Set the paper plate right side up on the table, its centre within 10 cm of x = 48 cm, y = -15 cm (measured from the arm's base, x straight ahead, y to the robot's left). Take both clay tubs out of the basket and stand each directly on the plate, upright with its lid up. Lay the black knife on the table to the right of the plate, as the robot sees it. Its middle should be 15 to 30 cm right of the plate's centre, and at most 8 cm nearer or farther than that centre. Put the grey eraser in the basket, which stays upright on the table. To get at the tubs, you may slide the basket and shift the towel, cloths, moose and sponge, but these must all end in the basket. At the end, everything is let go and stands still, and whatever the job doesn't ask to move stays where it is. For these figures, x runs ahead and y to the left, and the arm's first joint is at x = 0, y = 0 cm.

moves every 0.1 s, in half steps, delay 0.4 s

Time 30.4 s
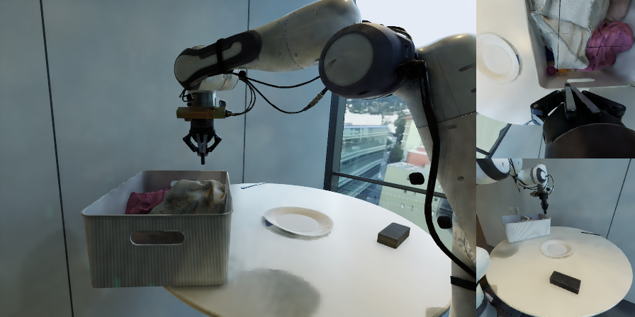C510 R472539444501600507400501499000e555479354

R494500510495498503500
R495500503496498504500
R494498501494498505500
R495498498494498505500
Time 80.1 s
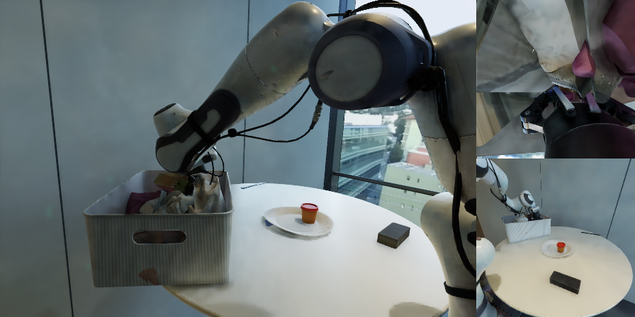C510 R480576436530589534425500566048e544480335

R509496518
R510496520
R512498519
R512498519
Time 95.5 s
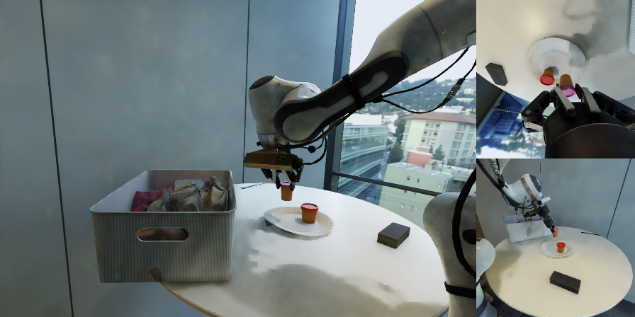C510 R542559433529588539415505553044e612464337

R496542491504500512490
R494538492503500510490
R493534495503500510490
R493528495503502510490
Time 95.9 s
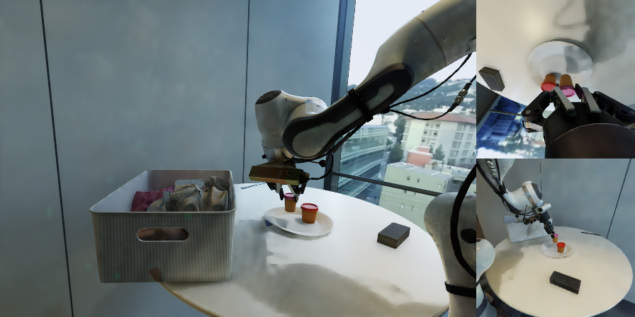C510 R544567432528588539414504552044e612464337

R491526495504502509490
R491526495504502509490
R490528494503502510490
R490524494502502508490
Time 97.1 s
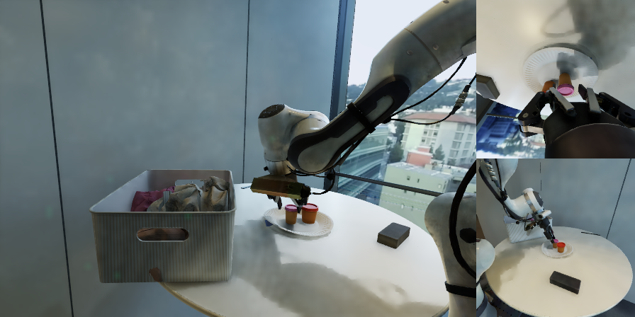C510 R544575432525588539415502552064e610463338

R498496496
R498496496
R498496496
hold
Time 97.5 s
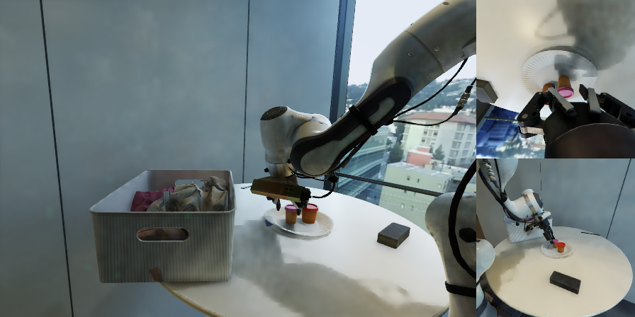C510 R544576432524589540415500552064e610463338

hold
hold
hold
hold
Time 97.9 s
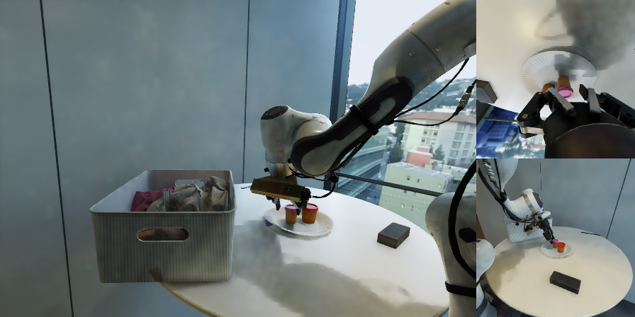C510 R543575431523589540414499552064e610463337

hold
R493454490
R486410480
R485402510502492499460
R487412542502484499460
R494438565500478500460
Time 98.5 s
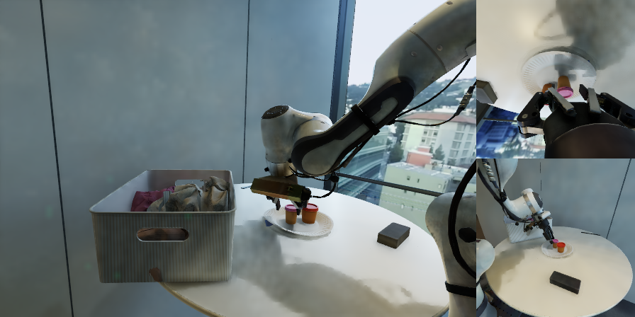C510 R543575431523589540414499551064e612464337

R501460584500476496460
R498474595501474497460
R494482606503472496470
R494490588504478494480
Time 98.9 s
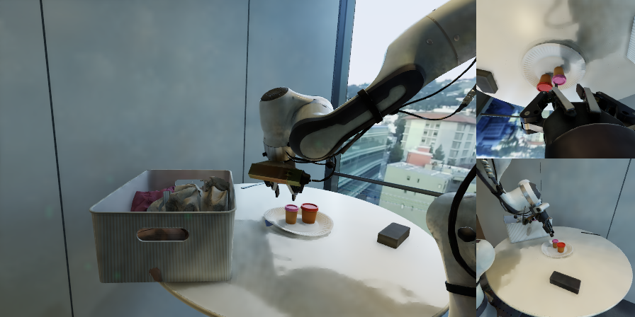C510 R541561434520587544412497547040e616464336

R489492590505476493491
R481492597507474492500
R478490609508472494500
R480492590505478493500
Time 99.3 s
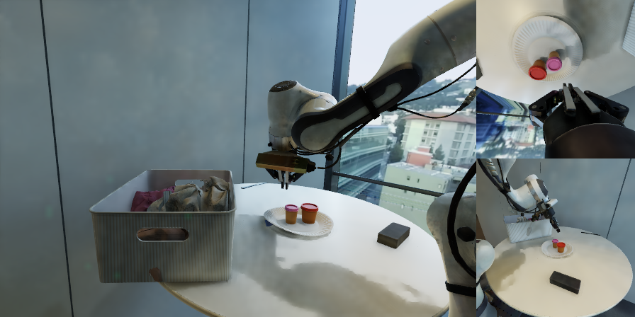C510 R542558446514587547407495536000e615464337

R476494592505480493500
R469496596505478493500
R464496607506476495500
R470494593507480492500
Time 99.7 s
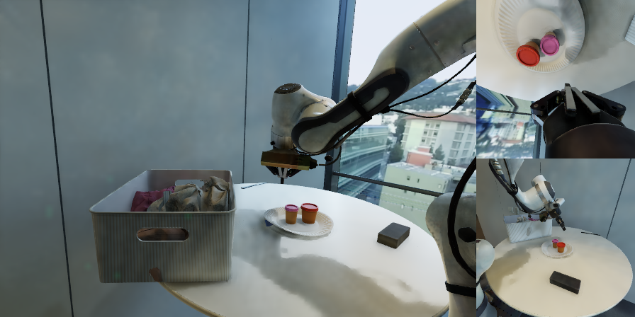C510 R542557458509585551403495524000e609464339

R468494598511482490500
R462494604511482490500
R458498614513482489500
R469498600513486487500
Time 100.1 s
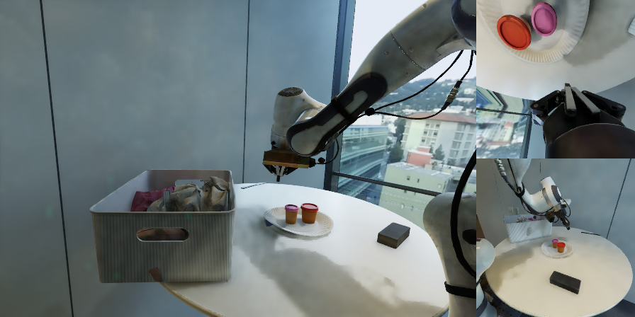C510 R539558468501585552401493514000e597463342

R465510600513486487500
R457516599511482490500
R452518606510480493500
R460516591508484494500
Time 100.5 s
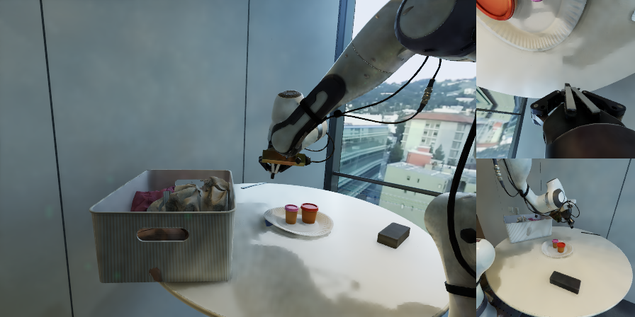C510 R535558479497584554400493505000e580465344

R458520592508484494500
R451524595508482494500
R443528602509480496500
R452526588507484496500
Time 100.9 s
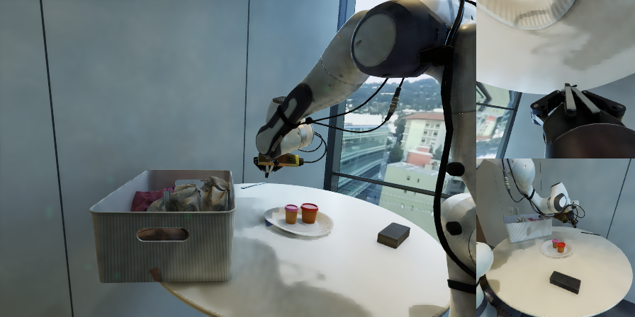C510 R531560490495583556400495498000e569470350

R451532591507484496500
R446534594507482496500
R441538603508480498500
R449536587506484499500
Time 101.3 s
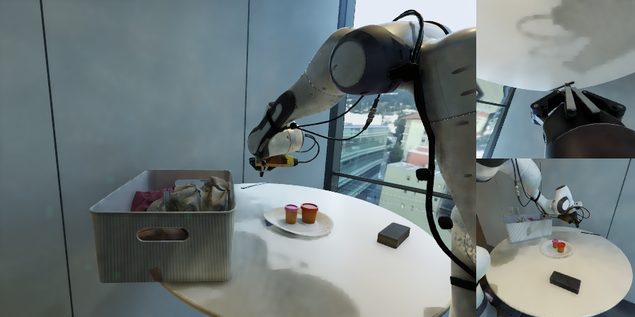C510 R526562501491581558401497490000e564476358

R449540590506484499500
R445542592505482497500
R440544596504480498500
R447542582502482499500
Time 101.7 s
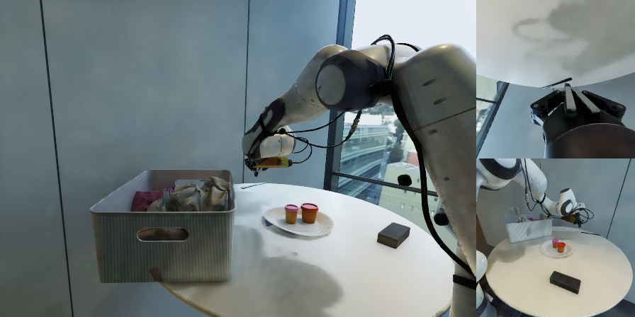C510 R520564512487579559402498482000e562484367

R450544576502484499500
R453542568502484499500
R453540559500486500500
R454540552500486500500
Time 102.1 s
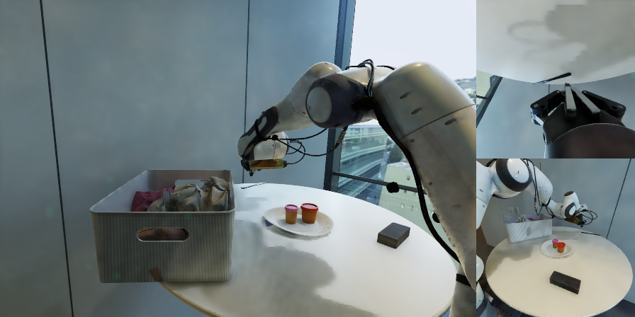C510 R516566522484578560403499475000e561491374

R460538545498488501500
R462536536498490501500
R464536531498490501500
R467536528498490501500
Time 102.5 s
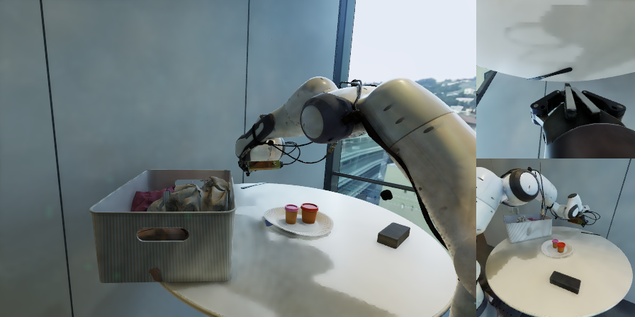C510 R513568530481577561404500470000e560498381

R466536526499490503500
R468536525499490503500
R471536519498492501500
R473534513496492502500
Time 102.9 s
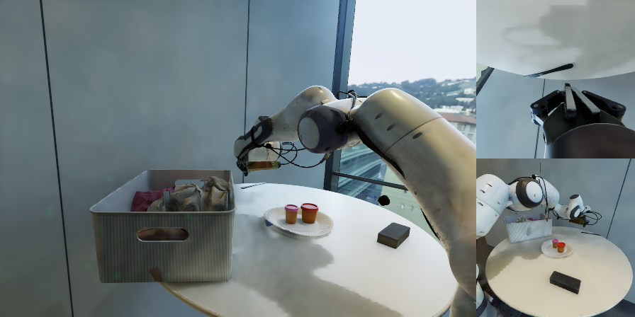C510 R511569534480577561405501468000e561504385

R474534506496494502500
R475532503496494502500
R476532501496494502500
R478532500496494502500
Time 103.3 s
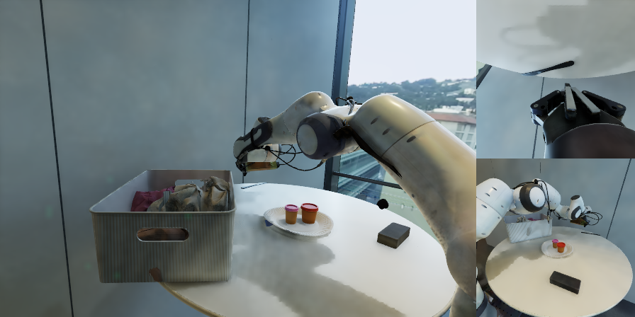C510 R510570536479576561406501467000e561507387

R481528503
R488518504
R493508504
hold
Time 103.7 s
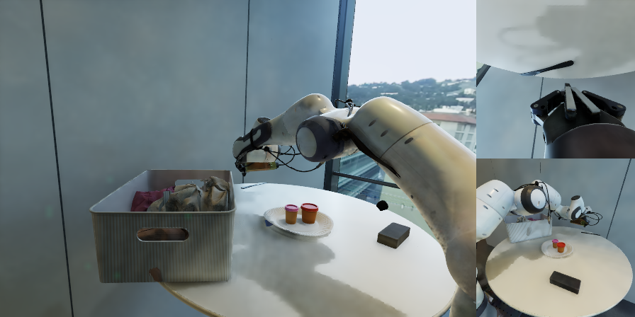C510 R508571536478577560406500465000e560509387

R502496499
R504496498
R504498498
R503498496
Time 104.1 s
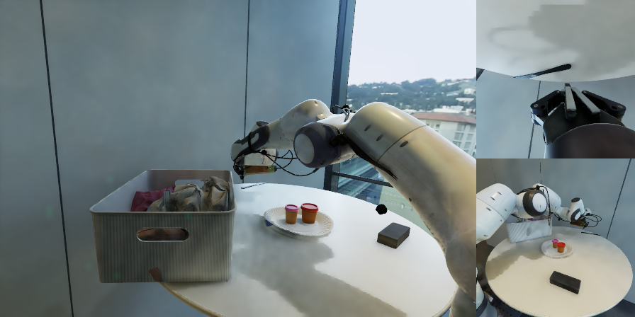C510 R506574537476577560407499464000e560512388

R503500496
R503500496
R503500496
R503500496
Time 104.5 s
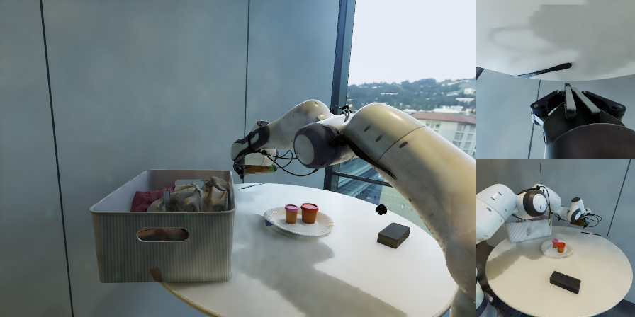C510 R506574537476577560407499464000e560513389

R503500496
R505524511497508499500
R506548526496514497500
R506556530496516497500
R501558533501514497500
R494548528504510498500
R493534521504506500500
R494522519504506500500
R497514517504506500500
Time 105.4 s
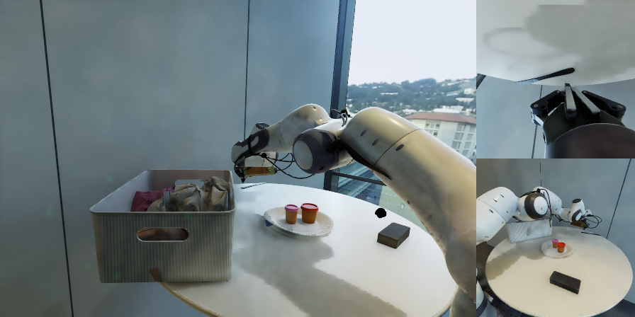C510 R508580538480579557405499468000e559517390

R503508510504506500500
R510510502504504500500
R516510492494504496500
R521510483483504493500
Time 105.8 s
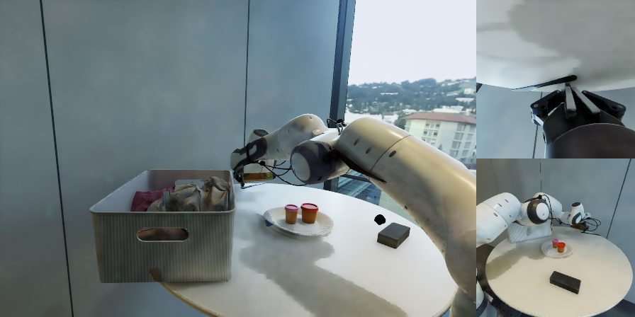C510 R507585539480579558405499469000e559522391

R527512473478504491500
R533512468475504490500
R537512471479504490500
R539512472479504490500
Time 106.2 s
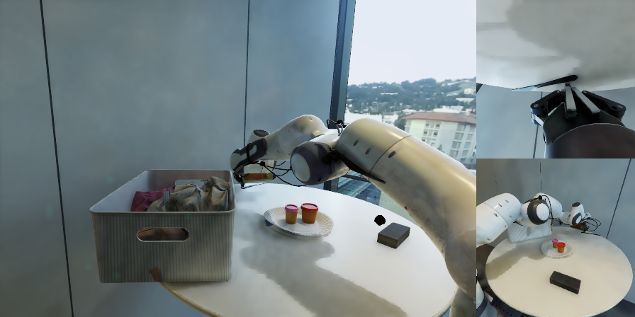C510 R508585539481580556405499469000e559521392

R542510472481504489500
R546510475481504489500
R548510481486502489500
R550510484488502490500
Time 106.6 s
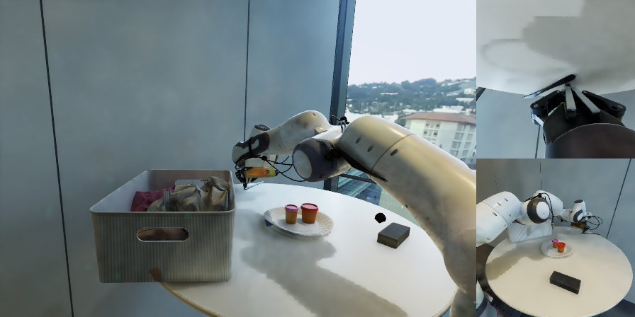C510 R512585535483587547405498470000e561520392

R547510488491502491500
R544508489494502492500
R528498489496502493500
R513488487496502493500
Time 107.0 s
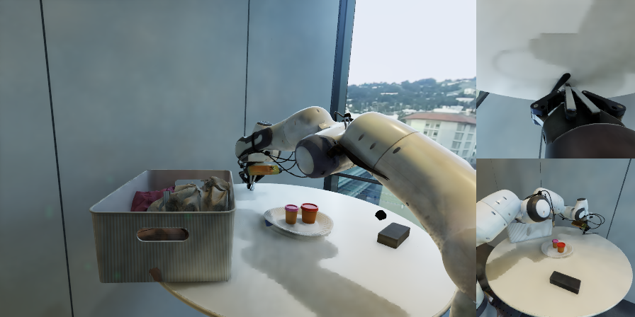C510 R517585532485591539404497471000e562518392

R509472487497500495500
R507456488499500494500
R513446489499506494540
R517444489499510494540
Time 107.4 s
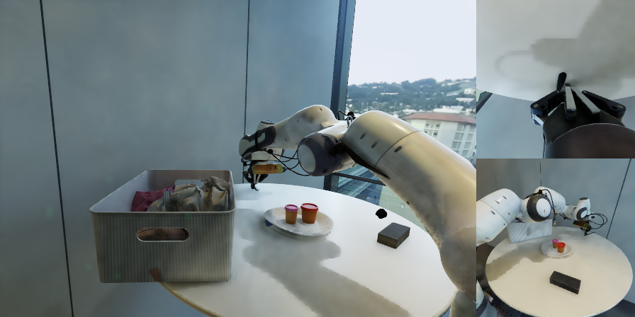C510 R520585531486592537404497472000e564516392

R531452487498526492539
R542462486496540493529
R537478489498536492520
R526490489498526492510
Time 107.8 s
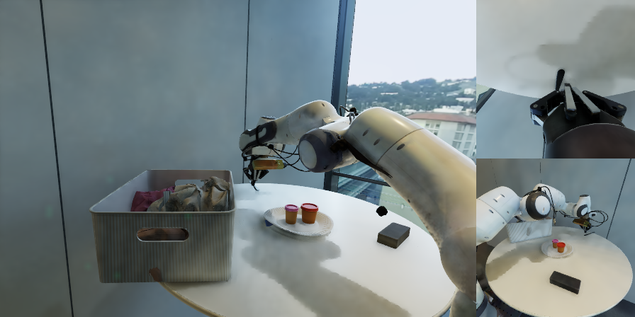C510 R520579530486592536404497471012e564514391

R518498491500516491500
R515500495501512493500
R515500495501510493500
R513500496501508493500
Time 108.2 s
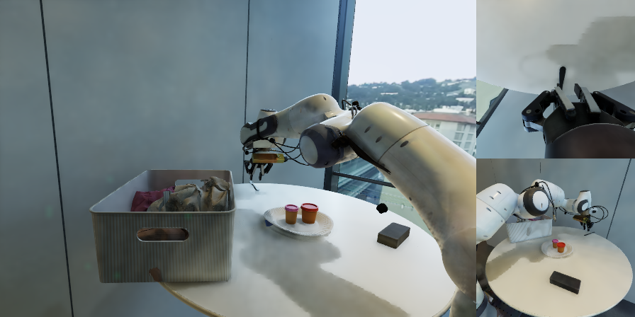C510 R524574529491593536401496484042e564511390

R509498496502506495500
R504498496
R504498498
hold
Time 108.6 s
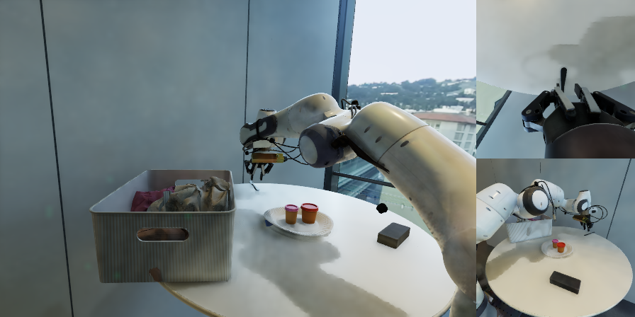C510 R525574529494593536401498487042e563511390

R500498504
R498500505
R498500505
R497502504
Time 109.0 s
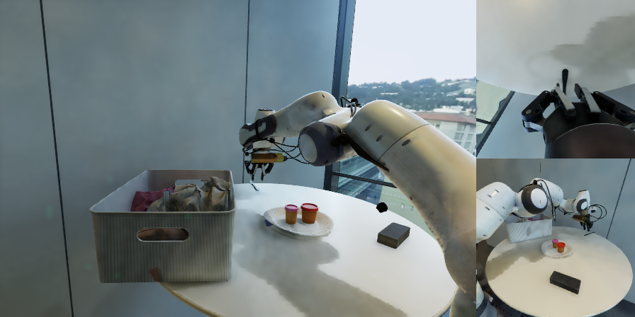C510 R526574528496593536401500489042e563510389

hold
hold
hold
hold
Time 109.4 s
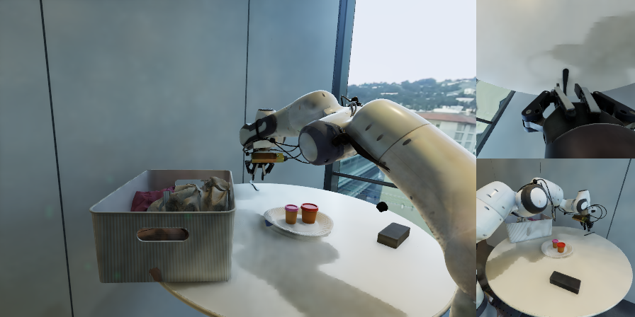C510 R526574528496593537401500489042e563509389

R497522508500496500500
R495540513500492500500
R495550516500490500500
R494556519500490500500
R496550520501490502500
R496536520501492502500
R497526517501494502500
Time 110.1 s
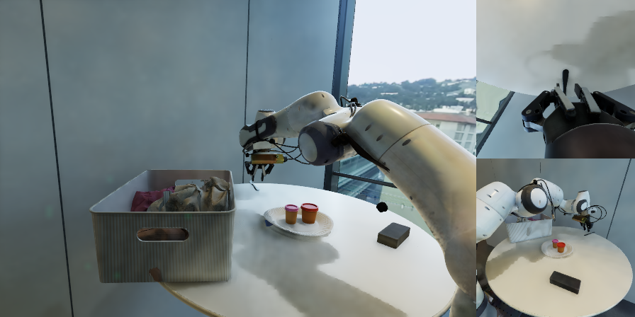C510 R526577528496593536401500488042e563510389

R496520515501494502500
R495514516504494503500
R495516516504494503500
R495518513
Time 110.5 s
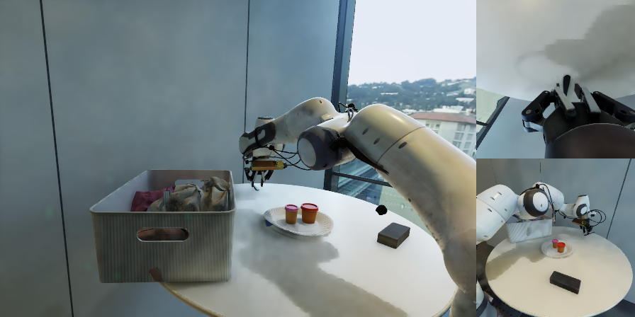C510 R526583529496593535401501486042e563513390

R496522511
R498522510
R498522510
R498520510
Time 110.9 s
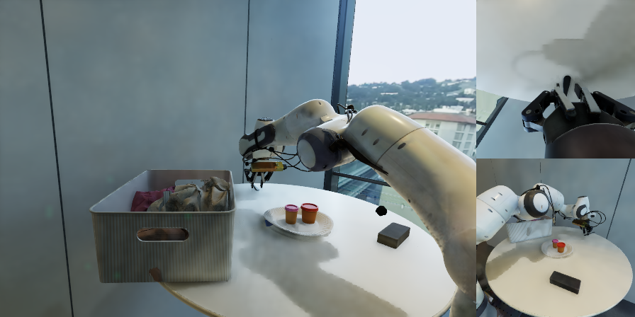C510 R525584529495593537401501486042e562514390

R498518510
R500516509
R499516507
R499516507
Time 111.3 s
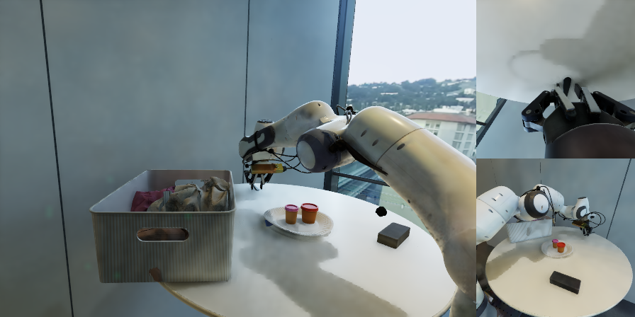C510 R525586529495593537401501486042e562514391

R499516507
R499516507
R499516507
R500516504
R500516504
R500516504
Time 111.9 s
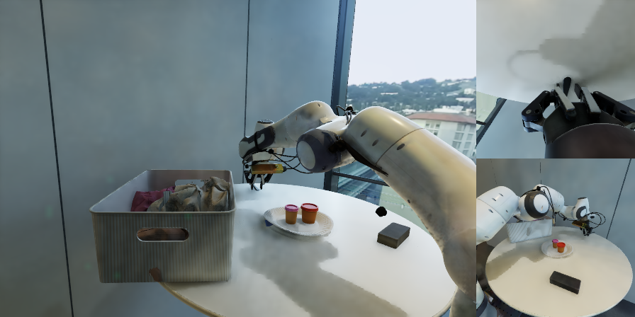C510 R525586530495593537401501485042e562514391

R500516504
R500516504
R499514503
R499514503
R499514503
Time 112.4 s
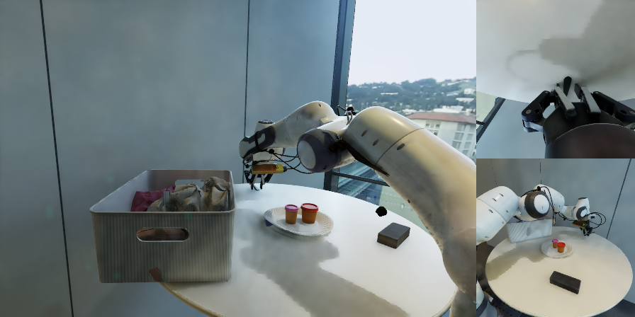C510 R525586530494593537401500484042e563514391

R499514503
R499514503
R498512501
R500510500
R499508498
R499506498
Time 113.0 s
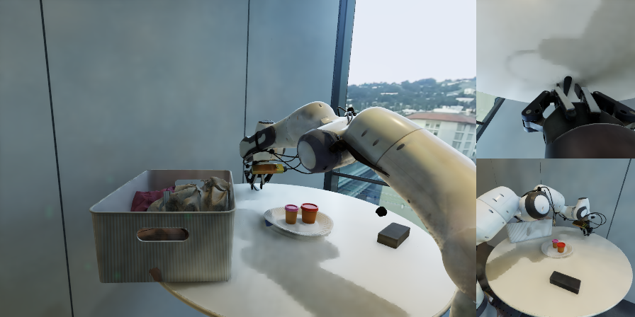C510 R525586531494592538401500484042e563515391

R499506498496500500460
R499506498496500500460
R501506497496500500461
R504506496496502500471
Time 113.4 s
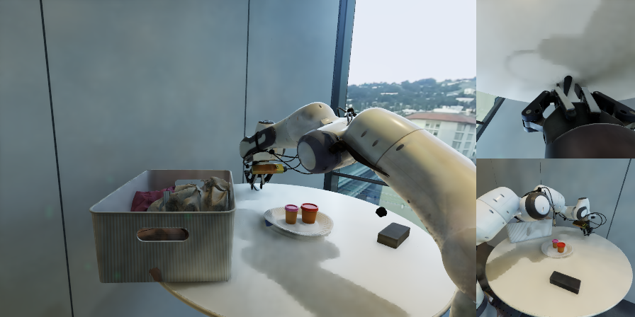C510 R525586531494592538401500484042e563515391

R504506494496502500481
R503506492496500500481
R503506492496500500481
R503506492
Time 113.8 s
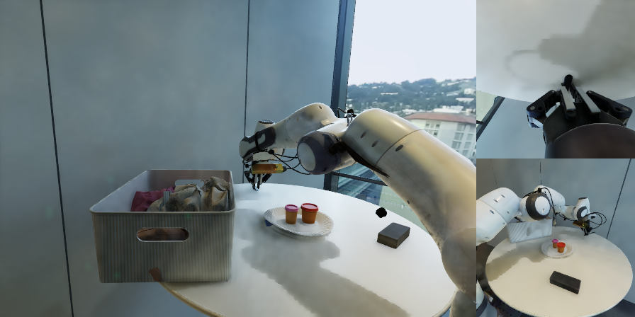C510 R525586531493592538401500483018e563516392

R503506492
R503506492
R503506492
R503496492
R503486492
R502464490
R503442487
R503418483
R501394479
R501406479
R504424480
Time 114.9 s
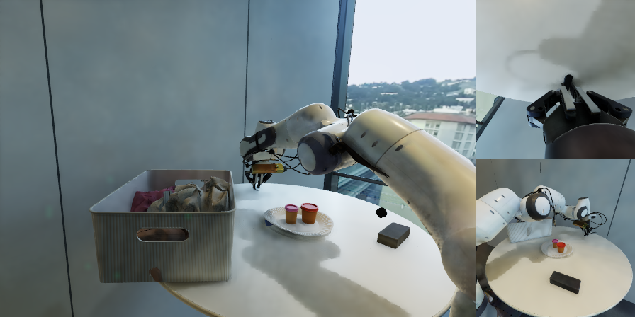C510 R525584531494593537401500483018e564515392

R505448482
R505464484
R504468485
R504468485
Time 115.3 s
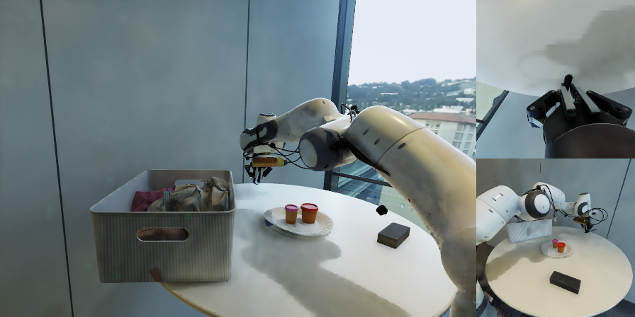C510 R525576531493593537401499483018e564513391

R505470487
R503476487
R505486491
R504498494
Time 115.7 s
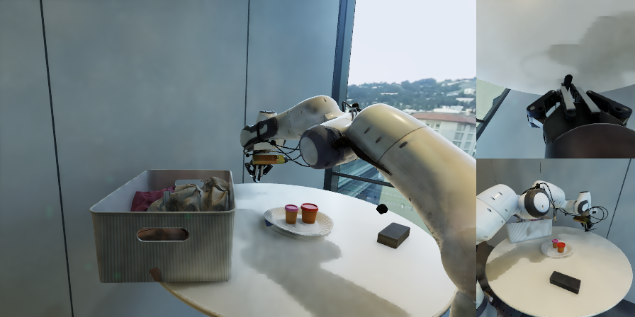C510 R525575530492593537401499483018e564512391

R503506496
R504508498
R503504501
hold
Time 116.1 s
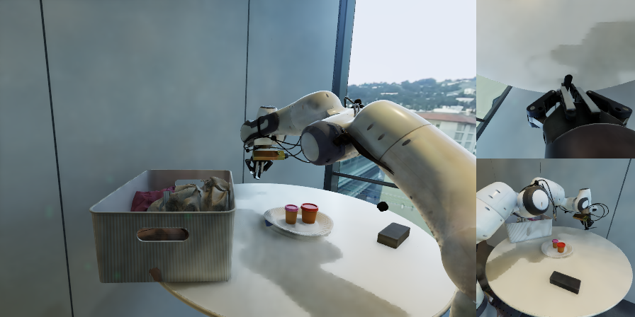C510 R525571529493593536401499483018e564510390

R500496504
R498496505
R497498504
R497500504
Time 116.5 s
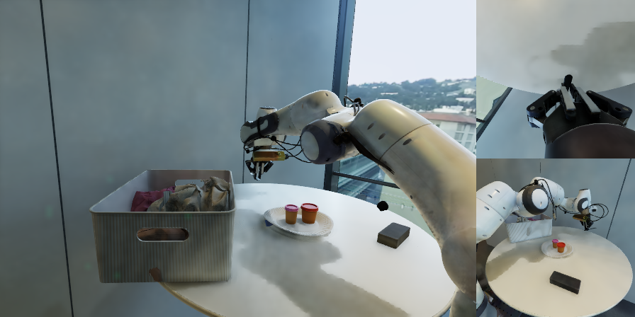C510 R526572528494593535401500483018e564509389

R497500504
hold
hold
hold
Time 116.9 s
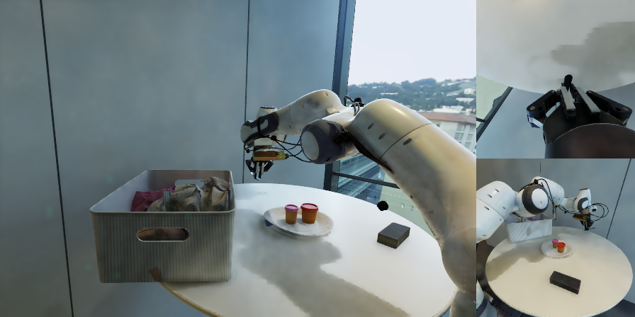C510 R525572528494593536401500483018e564509389

hold
R522498480
R542494459
R561492439
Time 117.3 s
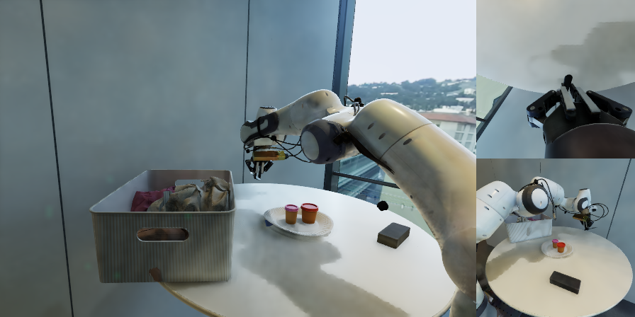C510 R525572529493593536401500483018e564508389

R569486419
R573484408
R572486402
R571488400
R571490400
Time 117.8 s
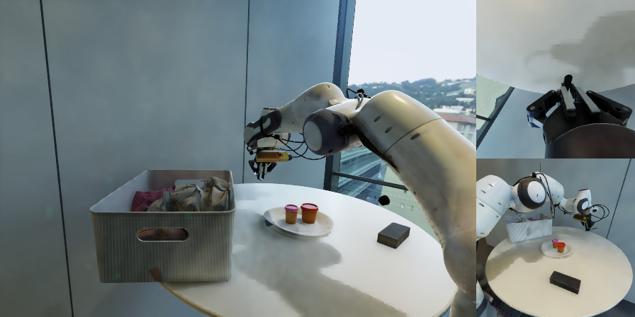C510 R532571526494592538401500486018e566500385

R570492403
R570492407
R569492410
R568492413
